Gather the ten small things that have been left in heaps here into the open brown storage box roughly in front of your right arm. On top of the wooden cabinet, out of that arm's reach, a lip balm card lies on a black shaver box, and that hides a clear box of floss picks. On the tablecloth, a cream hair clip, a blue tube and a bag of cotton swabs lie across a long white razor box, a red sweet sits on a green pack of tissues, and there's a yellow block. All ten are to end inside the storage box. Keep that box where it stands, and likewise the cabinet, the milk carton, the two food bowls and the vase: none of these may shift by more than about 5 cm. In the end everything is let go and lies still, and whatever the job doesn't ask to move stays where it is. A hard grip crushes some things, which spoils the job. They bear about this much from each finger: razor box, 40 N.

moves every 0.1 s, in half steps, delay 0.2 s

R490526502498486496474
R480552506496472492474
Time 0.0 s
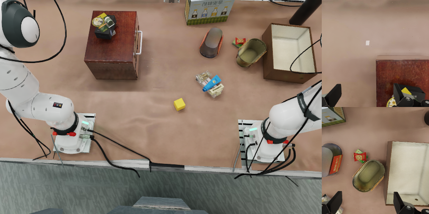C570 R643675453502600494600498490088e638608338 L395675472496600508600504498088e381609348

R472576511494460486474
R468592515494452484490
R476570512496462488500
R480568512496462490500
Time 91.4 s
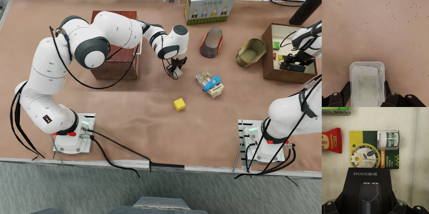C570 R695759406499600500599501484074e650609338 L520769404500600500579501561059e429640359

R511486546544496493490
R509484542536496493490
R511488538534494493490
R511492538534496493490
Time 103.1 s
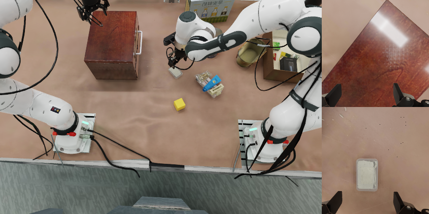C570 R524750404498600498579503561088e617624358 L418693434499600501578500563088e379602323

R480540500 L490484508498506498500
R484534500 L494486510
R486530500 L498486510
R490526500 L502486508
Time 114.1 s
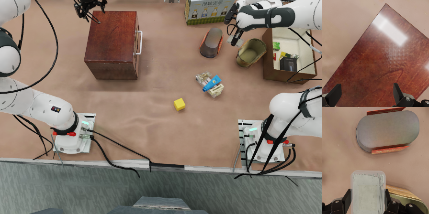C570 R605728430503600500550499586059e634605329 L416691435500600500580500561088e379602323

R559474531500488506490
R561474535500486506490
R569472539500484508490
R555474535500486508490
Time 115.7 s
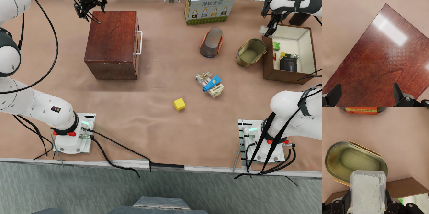C570 R650721441503600500534499594059e643605332 L416691435500600500580500561088e379602323

R569512553500484506490
R575516553498484506490
R585518554498482506490
R567516551498486506490
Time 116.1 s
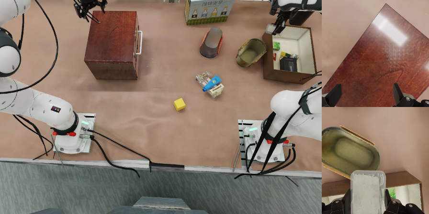C570 R659722444502600500530499595059e647607335 L416691435500600500580500561088e379602323

R569528551500486506490
R571536551500484506490
R579544553500482504490
R565538551500484506490
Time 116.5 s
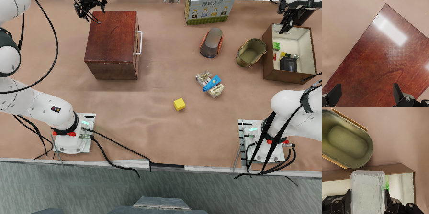C570 R670724447502600500526500597059e652609339 L416691435500600500580500561088e379602323

R555556549502484506490
R547574547502484506490
R545590547502482504490
R535574543502486504490
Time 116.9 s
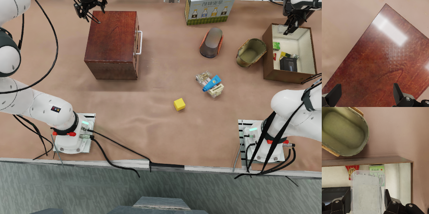C570 R679730449502600499521501598059e657613343 L416691435500600500580500561088e379602323

R523580540504488504490
R515586538504490504490
R509594534504492504490
R505582532504492504490
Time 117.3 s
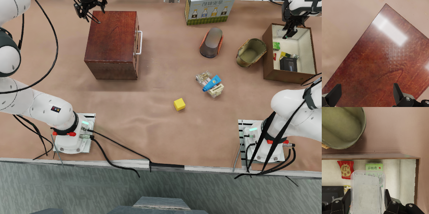C570 R682740451501600499518501598059e662617348 L416691435500600500580500561088e379602323

R503580530504494502490
R503572528504494502490
R503564528
R502558526
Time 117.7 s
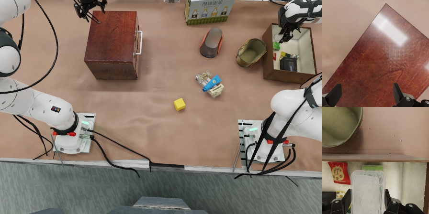C570 R683751451500600499516501599059e665621352 L416691435500600500580500561088e379602323

R502550526
R502544526
R502540526
R502536526
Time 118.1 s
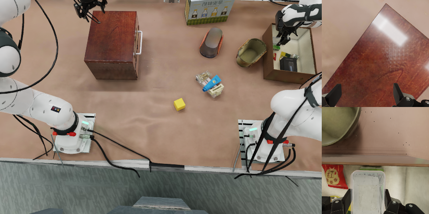C570 R683756451500600499515501599059e667624354 L416691435500600500580500561088e379602323

R500534522
R500534520
R498534516
R498530516
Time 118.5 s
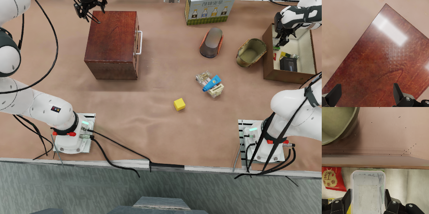C570 R683759451500600499515501599059e667625355 L416691435500600500580500561088e379602323

R498526516
R500524518
R500522518
R500520516
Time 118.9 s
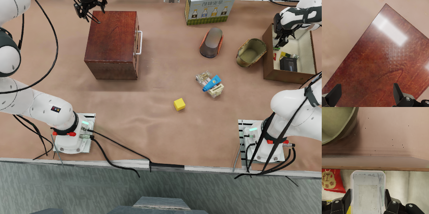C570 R683760451500600499515501599059e668626356 L416691435500600500580500561088e379602323

R500514514
R502506512
R504498510
R502496506
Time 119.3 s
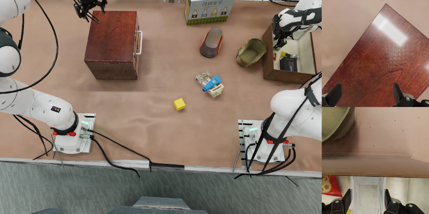C570 R682763452500600500514500599059e668627357 L416691435500600500580500561088e379602323

R502496502
hold
R498498496
R498500494
